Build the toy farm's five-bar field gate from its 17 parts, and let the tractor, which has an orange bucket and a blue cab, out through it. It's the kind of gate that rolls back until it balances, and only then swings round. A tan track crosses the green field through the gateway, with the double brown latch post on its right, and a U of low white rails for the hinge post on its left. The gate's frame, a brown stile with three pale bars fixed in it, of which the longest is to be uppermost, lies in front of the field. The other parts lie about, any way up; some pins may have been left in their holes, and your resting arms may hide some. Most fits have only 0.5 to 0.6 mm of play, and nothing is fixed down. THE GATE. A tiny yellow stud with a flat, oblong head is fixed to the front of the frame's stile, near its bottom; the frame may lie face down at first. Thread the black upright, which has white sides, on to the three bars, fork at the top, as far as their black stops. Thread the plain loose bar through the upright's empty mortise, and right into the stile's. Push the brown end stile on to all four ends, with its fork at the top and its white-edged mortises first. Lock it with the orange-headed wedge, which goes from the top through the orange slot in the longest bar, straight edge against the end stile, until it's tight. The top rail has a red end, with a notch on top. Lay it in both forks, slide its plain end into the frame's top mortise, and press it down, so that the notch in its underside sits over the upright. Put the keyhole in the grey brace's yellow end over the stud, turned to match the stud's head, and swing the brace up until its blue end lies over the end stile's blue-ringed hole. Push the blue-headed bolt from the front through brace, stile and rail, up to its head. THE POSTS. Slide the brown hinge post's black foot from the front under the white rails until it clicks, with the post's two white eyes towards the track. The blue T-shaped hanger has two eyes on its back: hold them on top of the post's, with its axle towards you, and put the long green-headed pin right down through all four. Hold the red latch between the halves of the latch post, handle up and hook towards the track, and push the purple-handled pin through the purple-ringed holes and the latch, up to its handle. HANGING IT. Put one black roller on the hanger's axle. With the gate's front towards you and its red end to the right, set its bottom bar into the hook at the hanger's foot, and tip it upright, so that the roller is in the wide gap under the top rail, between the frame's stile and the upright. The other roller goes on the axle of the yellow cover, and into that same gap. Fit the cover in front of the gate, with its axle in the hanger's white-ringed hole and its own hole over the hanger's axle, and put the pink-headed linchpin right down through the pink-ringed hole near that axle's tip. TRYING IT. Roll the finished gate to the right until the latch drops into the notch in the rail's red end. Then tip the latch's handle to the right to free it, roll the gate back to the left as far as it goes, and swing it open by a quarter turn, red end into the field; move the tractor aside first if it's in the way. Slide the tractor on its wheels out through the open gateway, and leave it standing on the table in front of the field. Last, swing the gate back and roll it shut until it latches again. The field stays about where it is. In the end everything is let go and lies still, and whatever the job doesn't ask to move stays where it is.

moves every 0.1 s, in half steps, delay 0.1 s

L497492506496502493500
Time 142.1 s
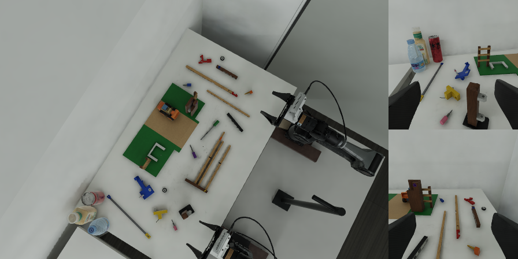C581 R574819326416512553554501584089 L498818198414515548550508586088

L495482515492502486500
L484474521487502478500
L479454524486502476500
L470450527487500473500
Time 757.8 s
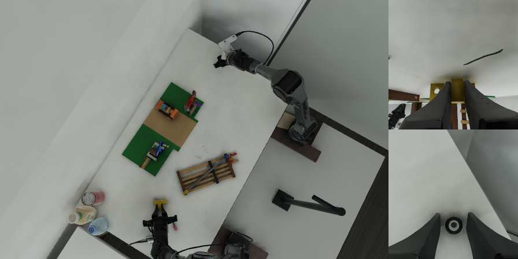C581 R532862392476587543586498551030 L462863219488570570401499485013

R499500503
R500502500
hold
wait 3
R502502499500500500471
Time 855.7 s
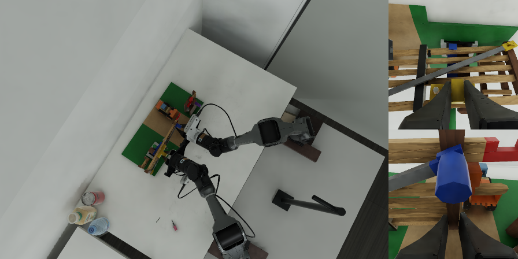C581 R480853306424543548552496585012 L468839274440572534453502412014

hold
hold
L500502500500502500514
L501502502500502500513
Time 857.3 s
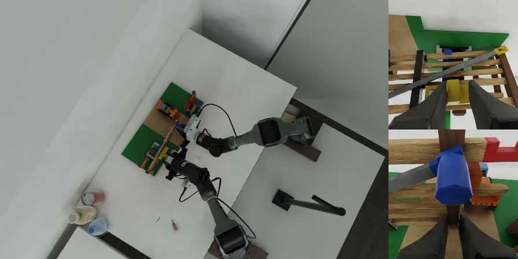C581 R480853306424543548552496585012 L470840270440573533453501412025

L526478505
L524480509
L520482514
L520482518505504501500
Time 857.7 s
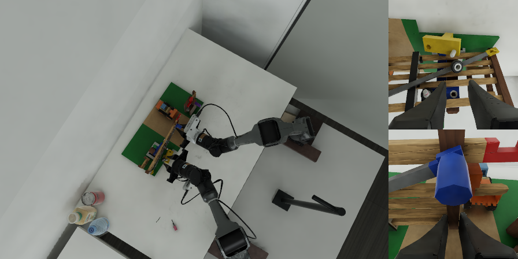C581 R480853306424543548552496585012 L471839267439574530455500411025

L518482519505504501500
L518484519505506501500
L517486518504506502500
L511490514
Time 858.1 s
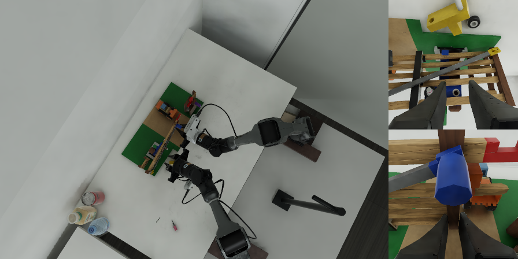C581 R480853306424543548552496585012 L472838268439573531455500411025

L506492510
L501496506
L499496503
L499496503
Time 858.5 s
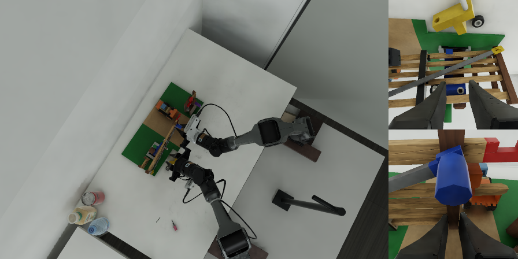C581 R480853306424543548552496585012 L473837269440573532453501412025

L499496503
L499496503
L499496503
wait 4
R499504498498498501500
R499506494497498502500
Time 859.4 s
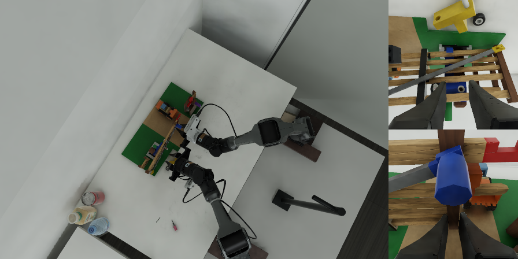C581 R480853306424543548552496585012 L473837270439572533453501412025

R498510492493498504500
R497514490490498503500
R497516490489498504500
R497516490489498504500
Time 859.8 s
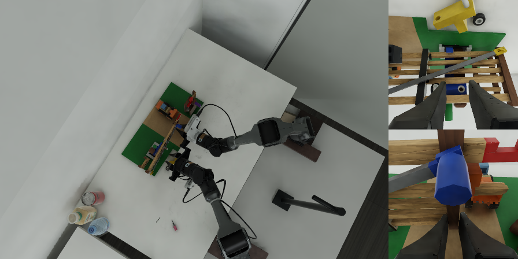C581 R480854305423543547552501585012 L473837270439572533453501412025

R497516490489498504500
R497516490490498503500
R497516490490498503500
R497514490490498503500
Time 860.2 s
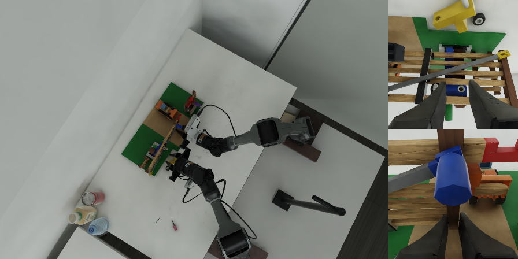C581 R479856304422544544552508585012 L473837270439572533453501412025

R498514492492498502500
R498512492494498501500
R500510496
R501508497
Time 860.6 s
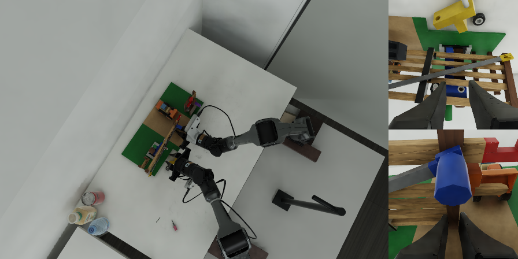C581 R478857303421544542552512585012 L473837270439572533453501412025

R501506497
R501506497
R501506497
R502506499
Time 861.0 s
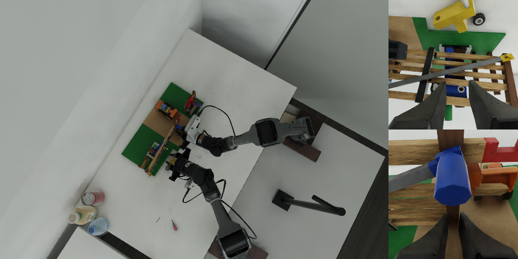C581 R478858303421544542552513585012 L473837270439572533453501412025

hold
hold
hold
hold
R502502499500500500519
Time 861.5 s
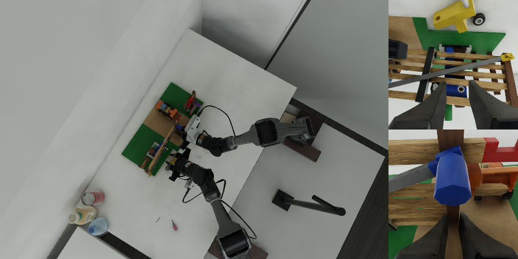C581 R478858303420544542552513585012 L473837270439572533453501412025

R502502499500500500519
R500502500500500500510
hold
hold
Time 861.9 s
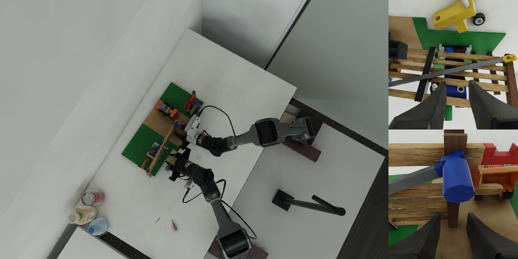C581 R478858303420544542552513585030 L473837270439572533453501412025

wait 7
R509488495
R518476492503500501500
R524464486
R526456485
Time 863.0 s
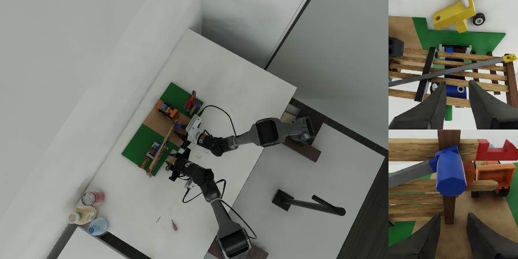C581 R480857303421545542552512585030 L473837270439572533453501412025

R544452481499500505500
R563454481496498505500
R577460489489492502500
R581466496483488498500
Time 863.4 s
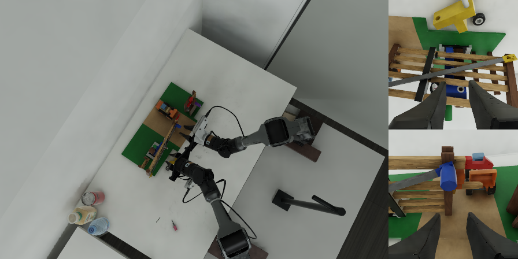C581 R488851301420545541551513585030 L473837270439572533453501412025

R572476497482484497500
R570478508477478488500 L510506494500494496540
R569478515473472481500 L520512491500488493540
R563486521480476477500 L527520487499478487540
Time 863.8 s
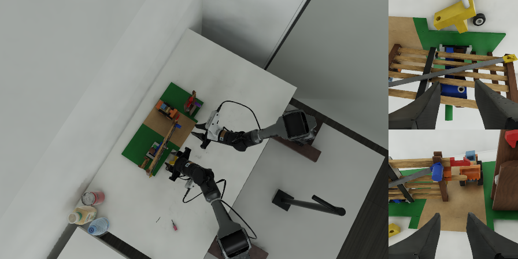C581 R500846301418549530544520587030 L473837270439572533453501412040

R558498524487482473500 L528530484497470483524
R555510526493486472500 L526538485495464480511
R554512529494488471500 L527546487494460478500
R560506534496488470500 L525548488492464479500
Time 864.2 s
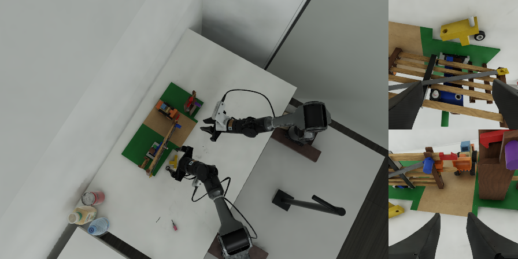C581 R510841306422561515536524590030 L478839269441577524467504406082

R567498539498490469500 L524546486492468482500
R572494543499490470500 L521544485491470484500
R555502530499492475500 L515534486493478488500
R555500526500494477500 L511534487492482491500
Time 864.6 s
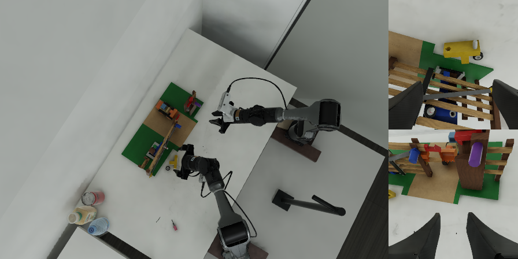C581 R520837313429570511533519592030 L482844269445582514483505402082

R560494527500494477500 L509538488492482491500
R569484534500496477500 L509542488492482491500
R555490526498496480500 L508538486492484491500
R557494522498498480500 L499534487492490495500
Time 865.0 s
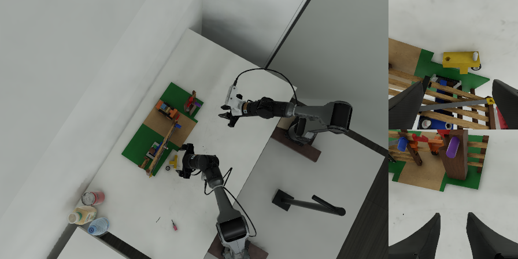C581 R530833319436576512532512594030 L483848269448585509490505401082

R563496524499500479500 L488534488494492497500
R575496528500502477500 L481536491495494499500
R558504519497502479500 L483530491
R559508514494502478500 L487522489
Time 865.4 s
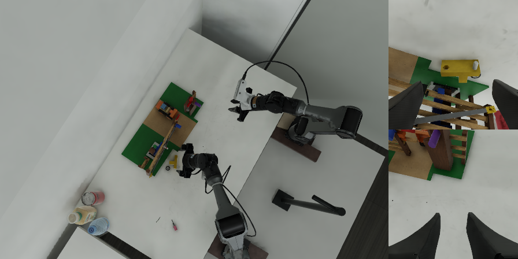C581 R541829325441579516532505595030 L483852269449586506493503400082

R565508513494502478500 L489514490
R576506515496504477500 L492510491
R558510508493502481500 L491510489
R554516501491502480500 L491510489
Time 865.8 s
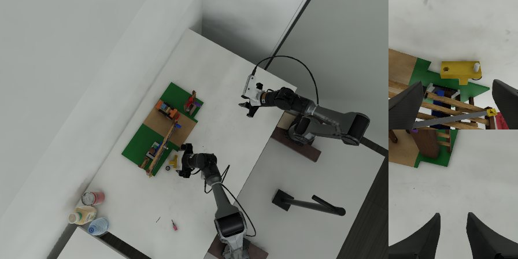C581 R551826329447583520534499594030 L482853269449586506493503400082

R551520496489502481500 L491510489
R550520491488504484500 L494508490
R545522490488502484500 L498506492
R534524487486502485500 L500504496
